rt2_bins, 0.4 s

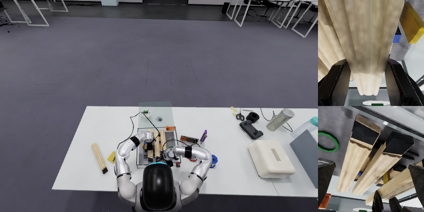R 243 -43 107, 32 13 -94, -40 92 -1, 79. L 367 48 84, 34 0 -94, -4 100 -1, 34. Camera -108 13 1027, 65 -3 -76, -3 -100 2

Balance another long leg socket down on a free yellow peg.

0 128 128 128 128 128 128 15 128 128 124 128 128 128 255
